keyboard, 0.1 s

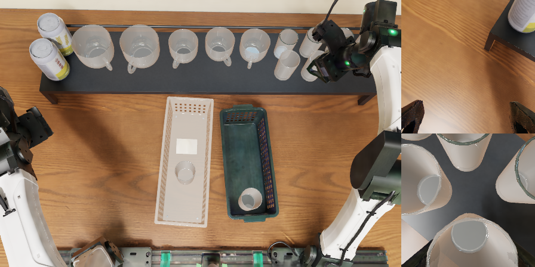R 324 761 441, -31 89 35, 76 1 65, 53. L -375 708 245, -33 77 54, 85 0 52, 70. Camera 928, 3 95 31, 100 -3 0

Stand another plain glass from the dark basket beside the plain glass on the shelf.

R> d1 f4 w2 x14
